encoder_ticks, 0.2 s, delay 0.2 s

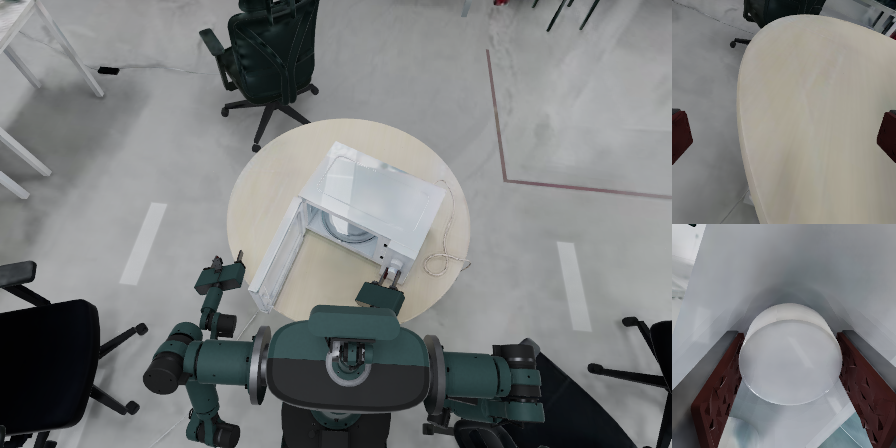R joints 95 -106 22 60 -91 -95 74, 366 -165 107, 91 -42 0, 37 78 -50, 38. L joints -51 -99 106 -141 22 38 -25, 395 414 105, 92 0 -40, 14 -94 31, 86. Camera -115 38 1358, 47 0 -88, 5 -100 2
3126,837,2296,2726,1013,972,2885,38,1463,926,3253,446,2300,2477,1761,86

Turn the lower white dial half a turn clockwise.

3125,837,2296,2728,1016,973,2881,68,1468,931,3249,446,2296,2472,1761,86
